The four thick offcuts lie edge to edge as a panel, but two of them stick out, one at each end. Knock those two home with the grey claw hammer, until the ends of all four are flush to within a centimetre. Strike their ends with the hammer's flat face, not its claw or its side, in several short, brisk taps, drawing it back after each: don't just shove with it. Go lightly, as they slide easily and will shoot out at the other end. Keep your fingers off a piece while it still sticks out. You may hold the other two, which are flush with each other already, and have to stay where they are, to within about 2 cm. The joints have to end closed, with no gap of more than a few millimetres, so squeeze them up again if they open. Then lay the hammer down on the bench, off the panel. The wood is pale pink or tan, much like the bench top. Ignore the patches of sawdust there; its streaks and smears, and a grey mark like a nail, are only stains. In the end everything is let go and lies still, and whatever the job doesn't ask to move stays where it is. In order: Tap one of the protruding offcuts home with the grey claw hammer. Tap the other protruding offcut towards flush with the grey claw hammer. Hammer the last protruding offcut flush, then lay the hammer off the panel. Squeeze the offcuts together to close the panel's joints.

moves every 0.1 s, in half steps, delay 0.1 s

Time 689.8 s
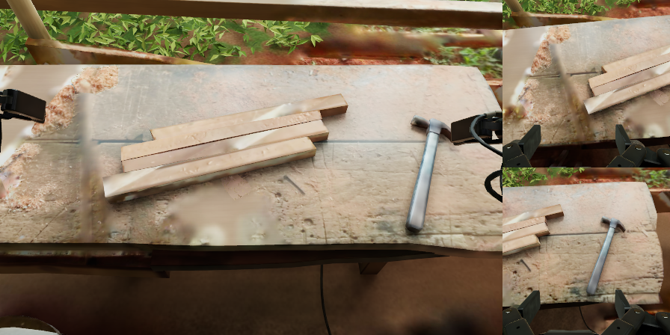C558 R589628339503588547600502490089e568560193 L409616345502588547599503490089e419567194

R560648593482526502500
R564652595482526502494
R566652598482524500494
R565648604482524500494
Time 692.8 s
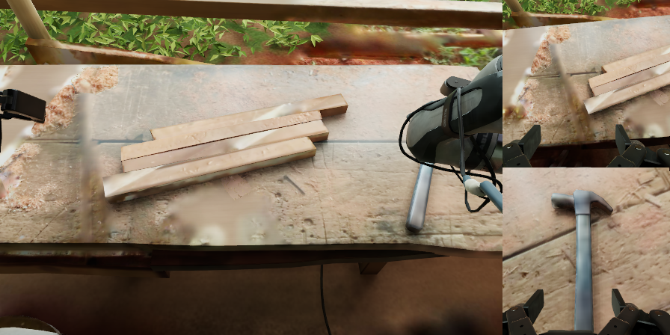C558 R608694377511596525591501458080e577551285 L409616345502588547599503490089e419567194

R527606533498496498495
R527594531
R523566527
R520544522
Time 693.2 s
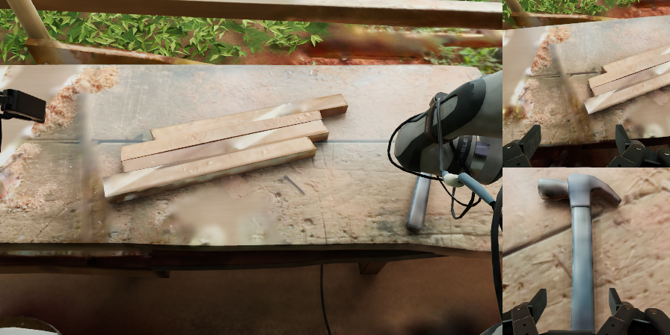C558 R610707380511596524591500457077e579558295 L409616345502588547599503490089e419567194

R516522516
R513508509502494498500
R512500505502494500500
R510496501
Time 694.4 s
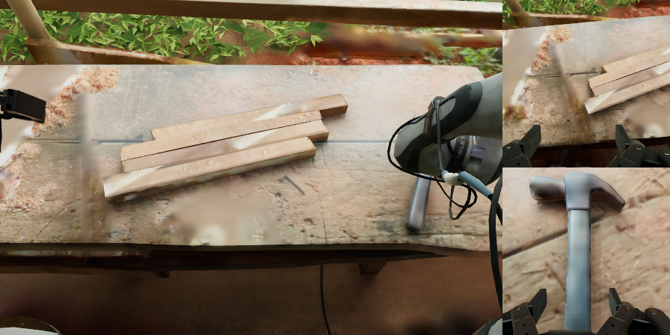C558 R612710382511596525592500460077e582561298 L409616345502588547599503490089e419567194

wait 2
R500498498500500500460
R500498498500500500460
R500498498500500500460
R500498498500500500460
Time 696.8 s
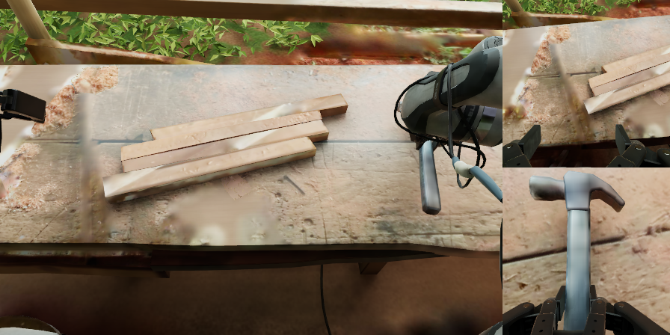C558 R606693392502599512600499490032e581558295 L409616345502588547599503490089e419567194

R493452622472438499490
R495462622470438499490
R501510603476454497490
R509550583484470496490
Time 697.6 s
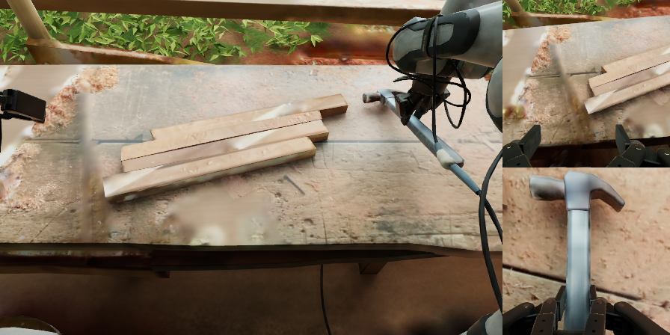C558 R602698407498600497597502523032e584570307 L409616345502588547599503490089e419567194

R515486526
R514482524
R512484519
R512486515
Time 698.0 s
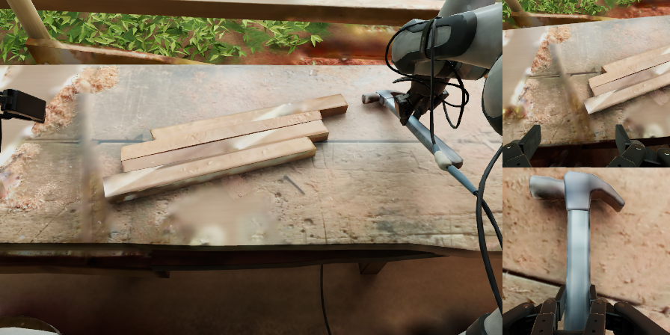C558 R603697409499600497597502524032e584572308 L409616345502588547599503490089e419567194

R510490515
R507496513
R503500508
R500504504
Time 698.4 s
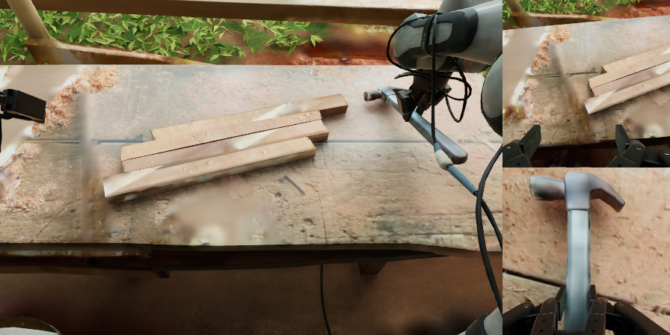C558 R604696410500600496597500525032e584572309 L409616345502588547599503490089e419567194

R498504500
hold
hold
R496496500
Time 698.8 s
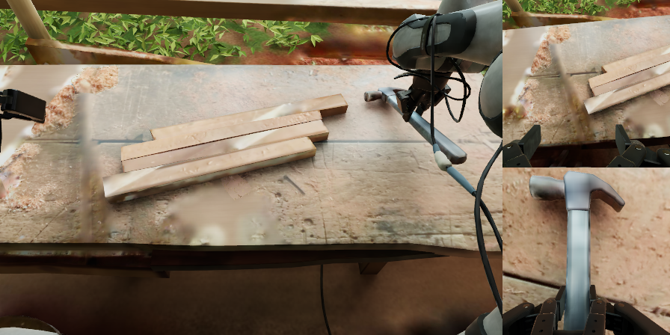C558 R604696410501600496597500524032e584573309 L409616345502588547599503490089e419567194

R496496500
R498496500
hold
hold
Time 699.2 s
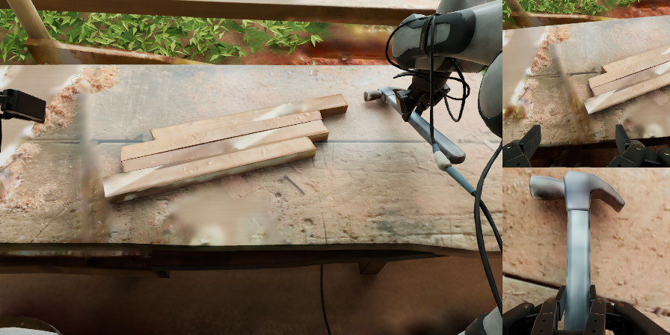C558 R604696411501600496597500524032e583573309 L409616345502588547599503490089e419567194

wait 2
R395500471
R289504443
R391504464
R539500494
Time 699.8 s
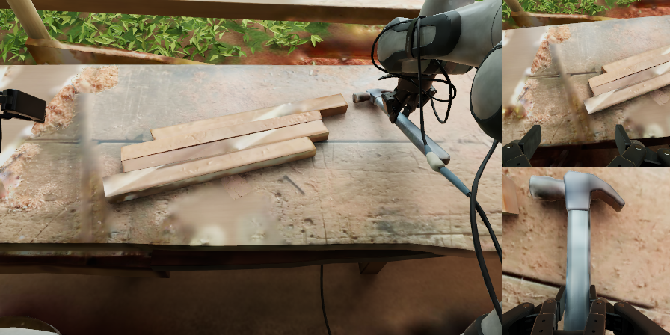C558 R586697408501600495597501523032e581571309 L409616345502588547599503490089e419567194

R616496506
R632500506
R476506477
R310512451
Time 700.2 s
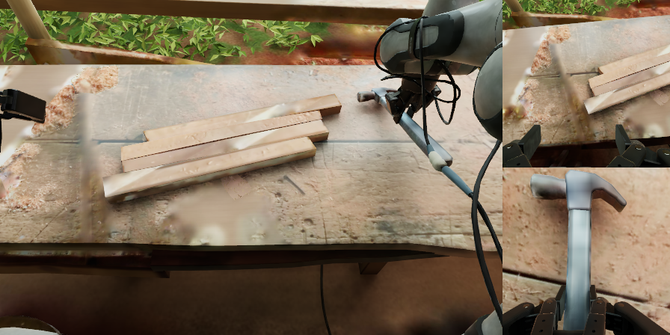C558 R597696407502600496598499521032e579570308 L409616345502588547599503490089e419567194

R380512477502494504490
R520506504
R603498511
R627498512
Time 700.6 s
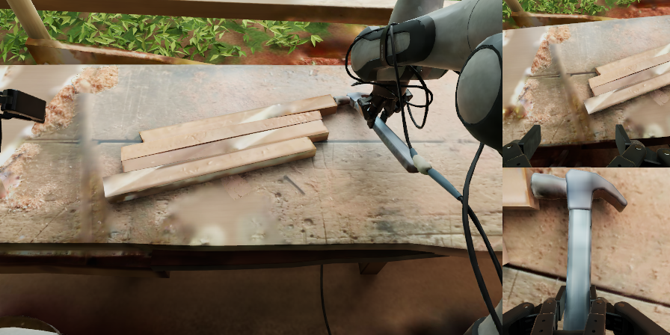C558 R590696407502600496598499522032e577569307 L409616345502588547599503490089e419567194

R474504481
R310510453502496504490
R384512479502492504490
R529506507502494502490
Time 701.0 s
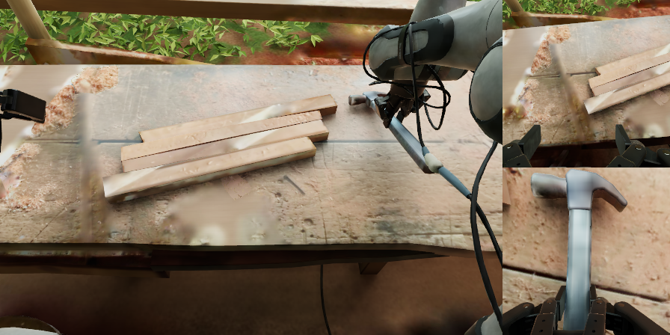C558 R580698405501600495597500523032e579568307 L409616345502588547599503490089e419567194

R613498516
R635500515
R586506507
R524510505500496504490
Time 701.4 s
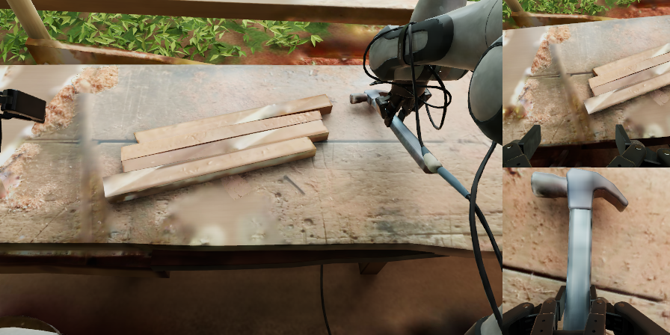C558 R596696406503600497598498521032e579568307 L409616345502588547599503490089e419567194

R487512507499494506490
R479510506499494506490
R487508505500496504490
R500504504
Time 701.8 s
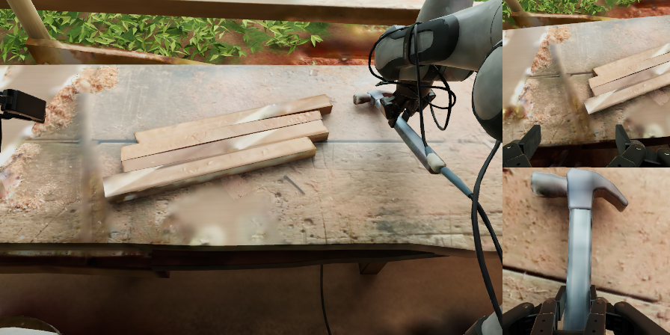C558 R593698407502600497597499523032e580569307 L409616345502588547599503490089e419567194

R508502501
R508500501
R508498499
R506498499
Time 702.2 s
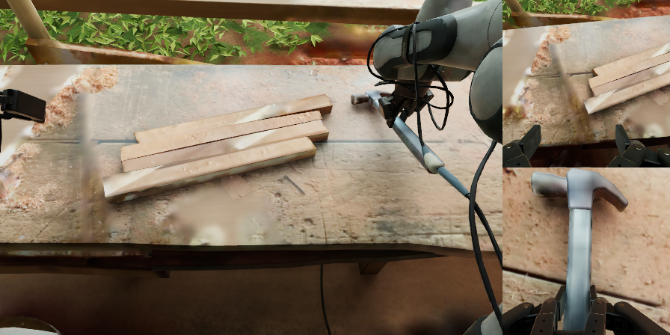C558 R594698407501600497597500523032e580570308 L409616345502588547599503490089e419567194

R504500498
hold
hold
hold
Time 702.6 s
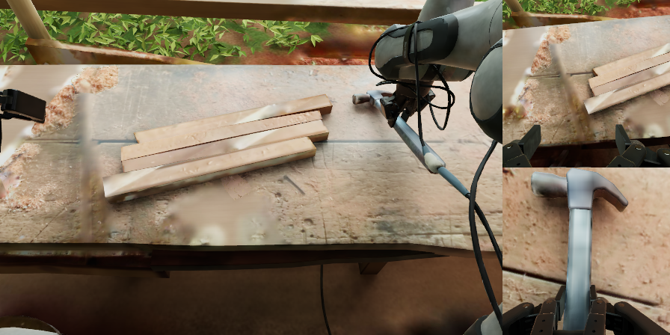C558 R595698407501600497597500523032e579570308 L409616345502588547599503490089e419567194

hold
R488500515
R478498532
R377498485
R278500434
R381504469
R528498519
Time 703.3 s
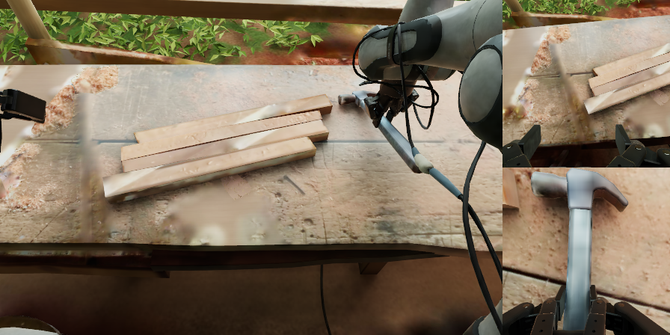C558 R574699405500600495597501525032e577570308 L409616345502588547599503490089e419567194

R605490535
R621492535504506498490
R471500473
R312506415
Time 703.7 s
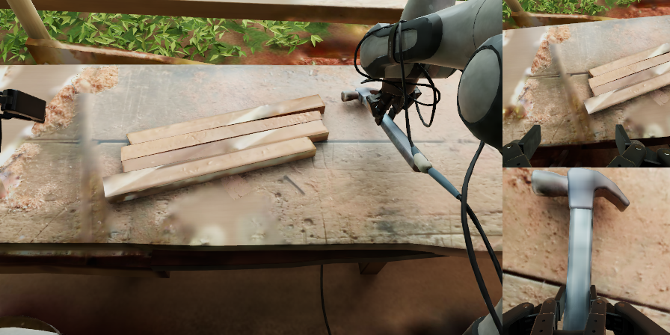C558 R589697408501600497597500522032e576569308 L409616345502588547599503490089e419567194

R381506461
R522496516
R603488537
R623492535502506496490
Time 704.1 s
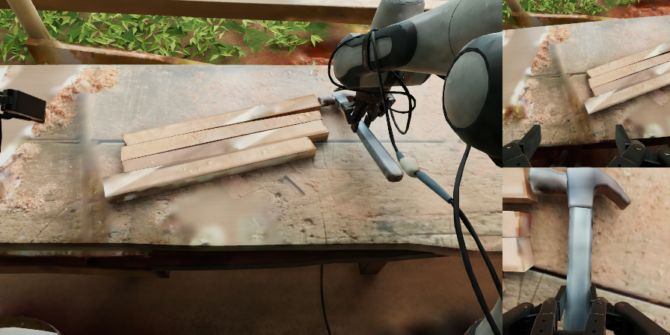C558 R576698407500600496597501525032e573569307 L409616345502588547599503490089e419567194

R576500518
R517506510
R483506506
R477504506
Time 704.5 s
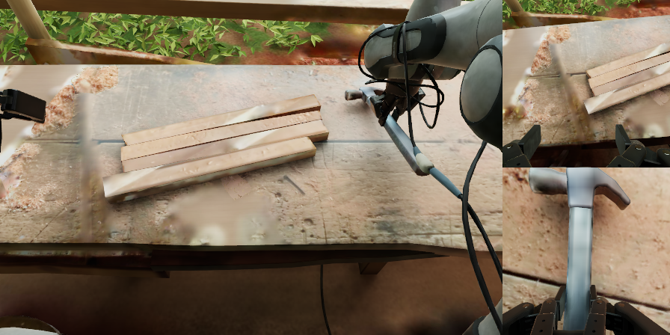C558 R587698408501600496597500523032e577570309 L409616345502588547599503490089e419567194

R485500504
hold
R508498501
R512500499
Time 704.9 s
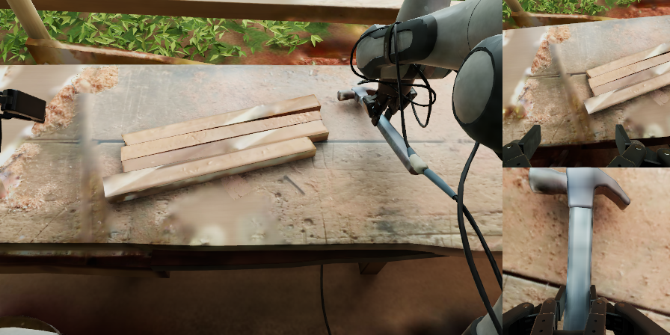C558 R584698409501600496597500525032e576571309 L409616345502588547599503490089e419567194

R512500497
R508500497
R506500499
hold
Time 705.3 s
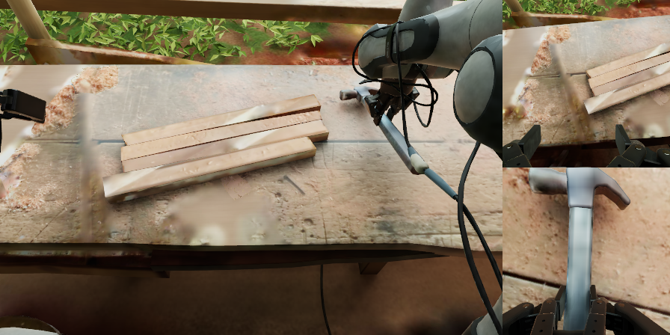C558 R586698409501600496597500523032e576571309 L409616345502588547599503490089e419567194

hold
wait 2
R397506465
R297510428
R411508468
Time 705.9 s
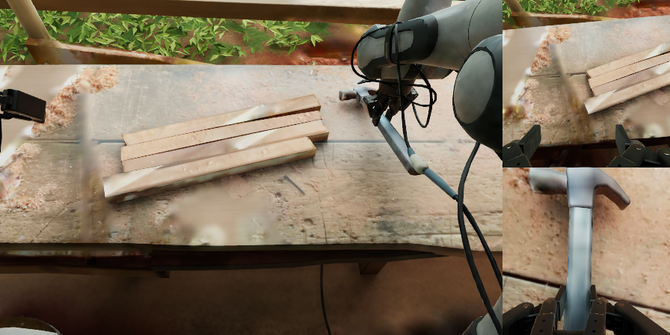C558 R578700407500600495598501522032e575570309 L409616345502588547599503490089e419567194

R567496517
R639488535
R647490532
R585498517
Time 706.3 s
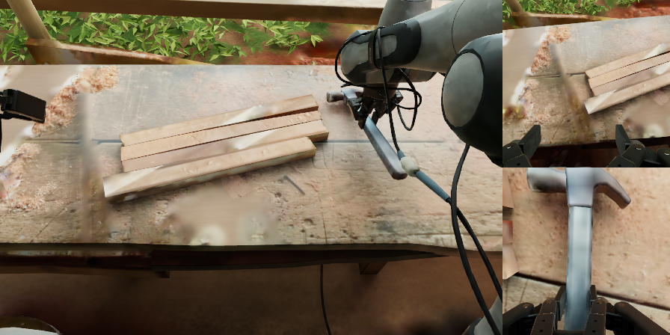C558 R584699409501600497598499520032e574570309 L409616345502588547599503490089e419567194

R517504508500492502490
R481504506500490502490
R477502504500492502490
R492500501
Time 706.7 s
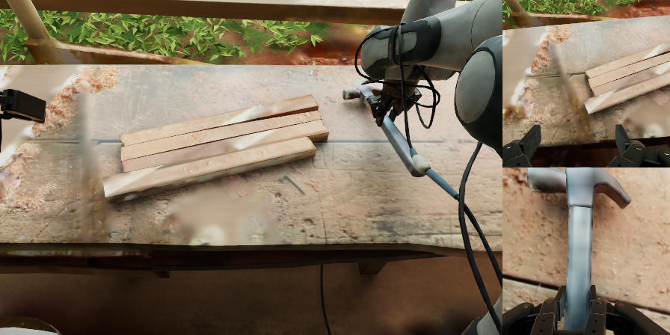C558 R585700410501600496597500523032e577572310 L409616345502588547599503490089e419567194

R508498501
R516498500
R516498498
R512500497
